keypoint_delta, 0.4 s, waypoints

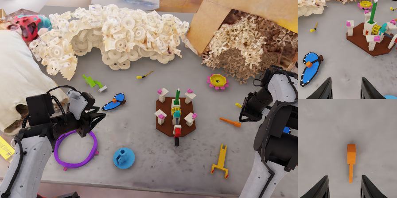R 384 684 457, -12 99 11, -47 4 -88, 37. L -170 560 388, 66 42 62, 68 0 -73, 34. Camera 752, 0 78 62, 100 0 0

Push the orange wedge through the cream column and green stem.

R498503497497504494493499486 L500500500503501496498501503
